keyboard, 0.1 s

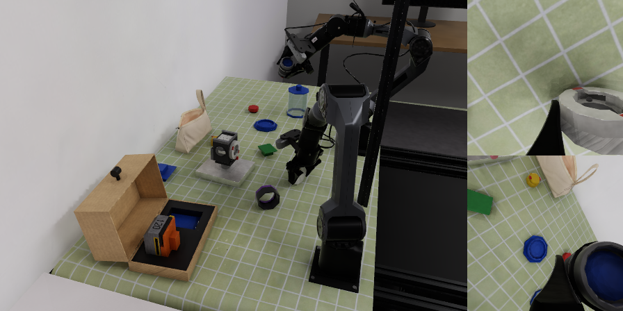R 174 485 1376, -65 73 20, -43 -57 69, 51. L 199 718 1067, -17 97 20, 74 -1 67, 58. Camera 745, 0 52 86, 100 0 0

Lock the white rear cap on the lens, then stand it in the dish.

R> a2 f1 s2 x41 L> r2 x41
